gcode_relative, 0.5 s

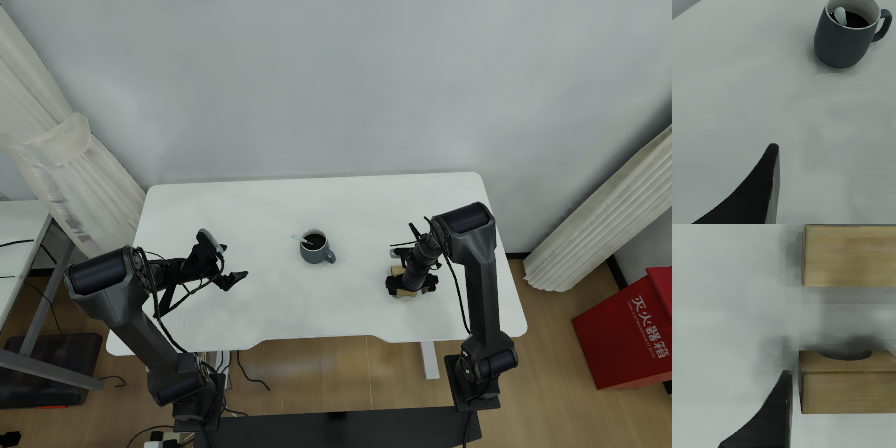R 259 -227 27, 2 0 -100, 2 -100 0, 84. L 318 258 166, 45 -61 -66, -80 -60 1, 99. Camera -144 -4 1079, 52 -2 -85, -6 -100 -1

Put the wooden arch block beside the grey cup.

T1 G91 G1 X-0.1 Y0.1 Z-2.1 A0.0 B0.0 C0.0 S85.1
T2 G91 G1 X0.0 Y0.0 Z0.0 A0.0 B0.0 C0.0 S99.7
